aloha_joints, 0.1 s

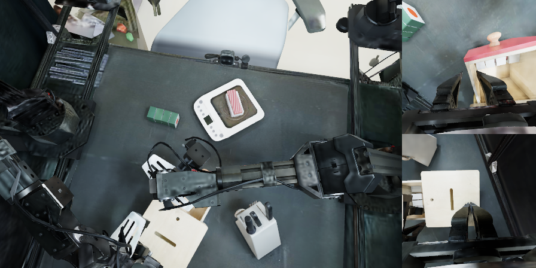R joints -45 8 18 18 39 -34, 291 -111 121, 16 44 -88, 93 -36 -1, 0. L joints 15 51 -45 -8 84 138, 117 -94 56, -14 -4 -99, 54 83 -11, 34. Camera 178 -6 745, -29 -4 -96, -16 99 0
[0.264, 0.885, -0.790, -0.145, 1.465, 2.411, 0.51, -0.791, 0.131, 0.314, 0.307, 0.688, -0.585, 0.00]

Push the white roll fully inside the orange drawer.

[0.256, 0.877, -0.775, -0.146, 1.457, 2.410, 0.52, -0.794, 0.141, 0.313, 0.309, 0.692, -0.591, 0.00]
